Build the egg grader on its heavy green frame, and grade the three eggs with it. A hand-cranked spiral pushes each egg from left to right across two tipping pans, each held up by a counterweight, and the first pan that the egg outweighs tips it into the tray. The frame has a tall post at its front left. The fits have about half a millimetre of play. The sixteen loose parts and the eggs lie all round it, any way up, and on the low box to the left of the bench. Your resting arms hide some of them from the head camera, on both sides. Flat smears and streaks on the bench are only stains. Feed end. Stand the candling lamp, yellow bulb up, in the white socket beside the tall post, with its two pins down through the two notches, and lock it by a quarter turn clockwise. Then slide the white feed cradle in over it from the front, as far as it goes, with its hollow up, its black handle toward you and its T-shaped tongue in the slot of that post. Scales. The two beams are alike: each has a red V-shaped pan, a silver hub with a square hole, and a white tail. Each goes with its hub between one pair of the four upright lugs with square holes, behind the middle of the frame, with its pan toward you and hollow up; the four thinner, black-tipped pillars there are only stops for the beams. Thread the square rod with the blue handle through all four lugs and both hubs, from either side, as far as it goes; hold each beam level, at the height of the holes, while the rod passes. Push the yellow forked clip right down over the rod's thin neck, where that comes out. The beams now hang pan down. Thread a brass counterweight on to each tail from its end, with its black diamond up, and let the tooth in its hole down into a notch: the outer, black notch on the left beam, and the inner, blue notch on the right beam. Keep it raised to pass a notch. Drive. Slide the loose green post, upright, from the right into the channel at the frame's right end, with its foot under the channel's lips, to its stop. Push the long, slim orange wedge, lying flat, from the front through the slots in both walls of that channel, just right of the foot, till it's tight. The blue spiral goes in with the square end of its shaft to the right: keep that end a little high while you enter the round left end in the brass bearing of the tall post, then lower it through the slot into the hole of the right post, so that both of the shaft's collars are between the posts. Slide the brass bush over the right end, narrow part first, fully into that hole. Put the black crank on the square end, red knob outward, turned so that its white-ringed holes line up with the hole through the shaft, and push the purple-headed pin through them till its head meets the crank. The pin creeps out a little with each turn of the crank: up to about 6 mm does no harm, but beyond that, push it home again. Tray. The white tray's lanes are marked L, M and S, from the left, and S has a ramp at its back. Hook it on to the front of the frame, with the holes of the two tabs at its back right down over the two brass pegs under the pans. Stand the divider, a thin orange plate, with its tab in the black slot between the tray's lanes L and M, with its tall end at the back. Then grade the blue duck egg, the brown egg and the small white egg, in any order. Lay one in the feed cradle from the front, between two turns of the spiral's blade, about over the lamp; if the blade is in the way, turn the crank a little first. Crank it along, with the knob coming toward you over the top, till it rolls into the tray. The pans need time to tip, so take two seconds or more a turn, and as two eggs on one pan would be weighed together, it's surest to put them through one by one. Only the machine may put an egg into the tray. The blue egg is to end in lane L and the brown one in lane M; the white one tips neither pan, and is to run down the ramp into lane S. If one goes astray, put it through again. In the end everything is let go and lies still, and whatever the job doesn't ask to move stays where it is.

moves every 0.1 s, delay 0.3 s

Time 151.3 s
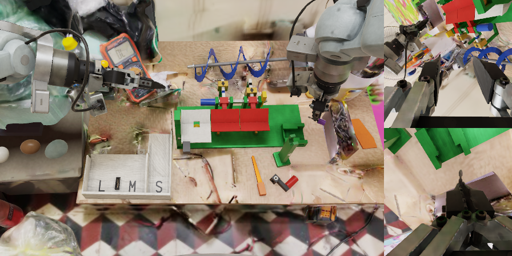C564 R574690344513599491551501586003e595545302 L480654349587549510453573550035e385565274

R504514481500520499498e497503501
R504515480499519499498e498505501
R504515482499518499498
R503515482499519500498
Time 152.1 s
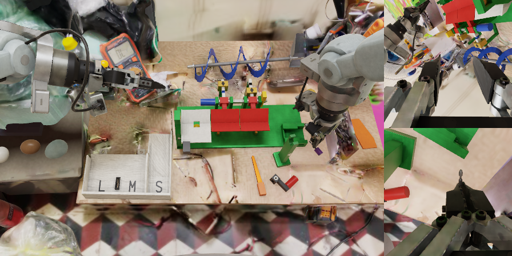C564 R575701331508599485590500544003e592548303 L480654349587549510453573550035e385565274

R505506492500509499498
R502506492500507500498
R502505493500506500498e492499503
R500504493500506500498e490498503
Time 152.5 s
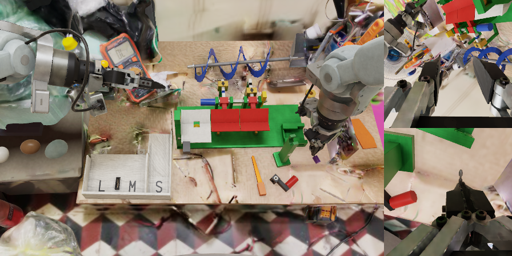C564 R574703327505598483595500532003e590548304 L480654349587549510453573550035e385565274

R503504494500506499498
R503504494500506499498
R503504494499505499498
R501502496
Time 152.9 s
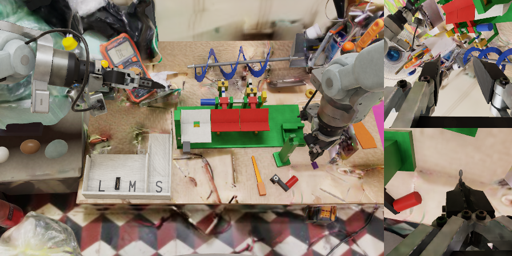C564 R574705325503599483597501523003e589548305 L480654349587549510453573550035e385565274

hold
hold
hold
hold
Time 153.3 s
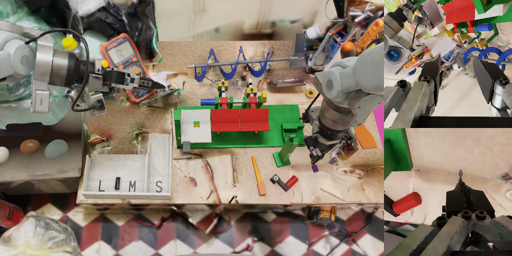C564 R574707324503598483598500519003e590549304 L480654349587549510453573550035e385565274

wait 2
R503502496
R506503493
R506503493
R505504493
R504504494
R505504493
R503503495
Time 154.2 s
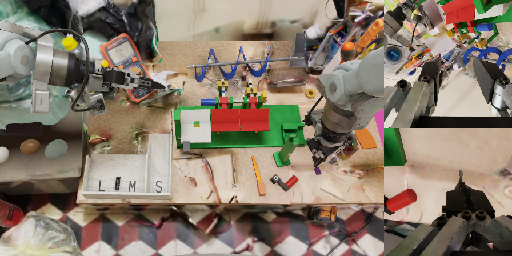C564 R576707322503598483598500519003e591549304 L480654349587549510453573550035e385565274

R502504497
R501506498
R501505499500500500514
R500502500501500500513
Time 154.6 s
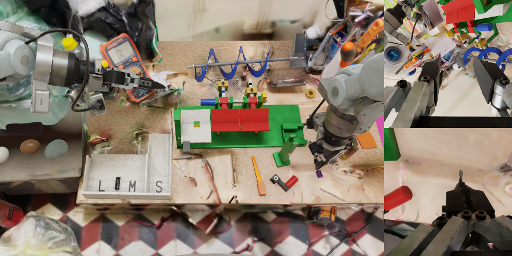C564 R577709320503598482598500519003e591550304 L480654349587549510453573550035e385565274

R500500501501500500510
hold
hold
hold
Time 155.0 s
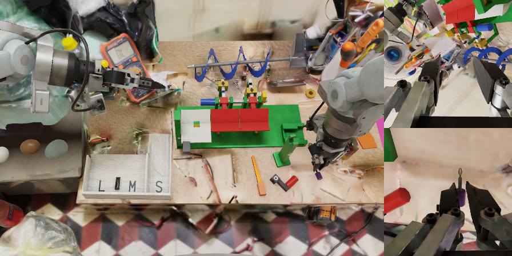C564 R577710320503598483598500518014e591551304 L480654349587549510453573550035e385565274

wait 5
R499487502
R498473504501500501500
R492474505508500502517
R488483502515499503517
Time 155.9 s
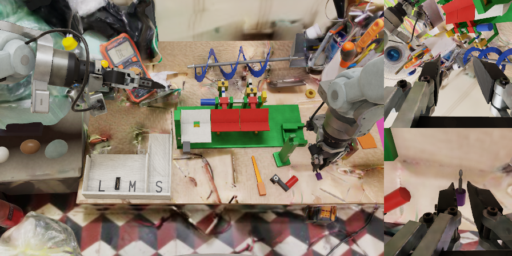C564 R577708320503598483598500518014e592549303 L480654349587549510453573550035e385565274

R484491492516499504513
R484495490516499504505e526496487
R484496491516499504500e525503487
R481497492516500505500
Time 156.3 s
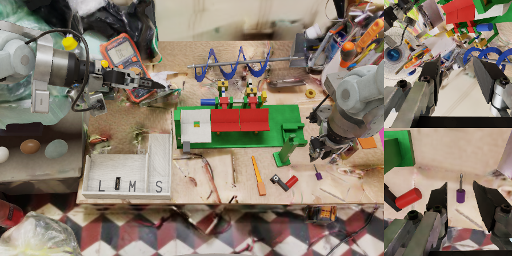C564 R574700324500600502598500519030e598541300 L480654349587549510453573550035e385565274

R481497492517500505500
R483498491517499505500
R485499489516499504500
R485499490516500504500
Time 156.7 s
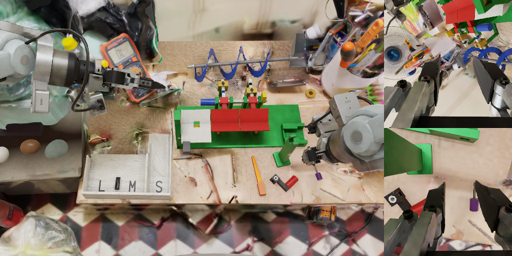C564 R568698325495595530598500519032e605543297 L480654349587549510453573550035e385565274

R486500491514500504500e508529496
R488501491511499503500e511529493
R491500495510500503500
R493501496505500502500
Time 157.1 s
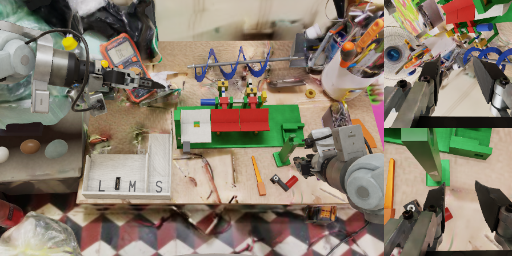C564 R562696323489585552598500521032e607550296 L480654349587549510453573550035e385565274

R494502496505500501500e513519489
R493499499508500502500e516524486
R495501496508501502500
R493500498508500502500
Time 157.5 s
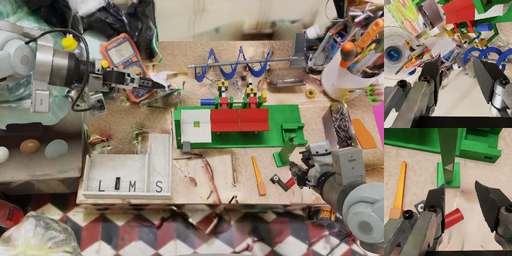C564 R559695323486577562598500521032e609559294 L480654349587549510453573550035e385565274

R494501498504500501500e507516492
R499503497e511509490
hold
hold
